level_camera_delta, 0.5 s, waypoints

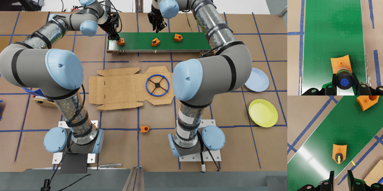R 84 764 677, 0 100 0, 68 0 -73, 24. L -168 842 684, 34 94 6, 1 6 -100, 27. Camera 987, 1 95 31, 100 -1 0

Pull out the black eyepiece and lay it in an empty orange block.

R500500500500500500500 L494507499498500508473
